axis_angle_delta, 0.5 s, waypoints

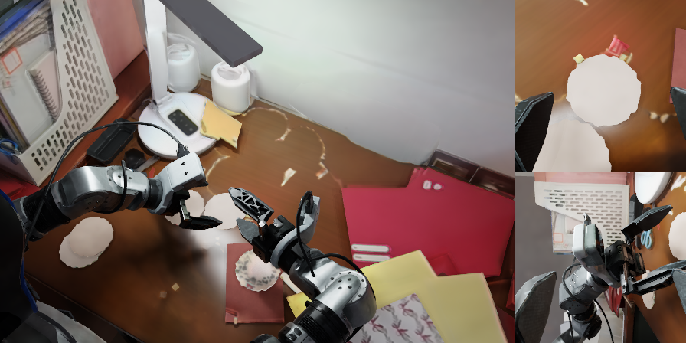R 332 -41 139, 31 95 -7, 1 -8 -100, 82. L 362 38 52, 56 -55 -62, -70 -72 1, 81. Camera 19 -239 759, 51 27 -82, 47 -88 0

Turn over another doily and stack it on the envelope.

right position: 0.0 0.0 0.0
left position: 0.4 0.3 0.1; rotation: 0.07 -0.61 0.79 0.8; gripper: 8.2
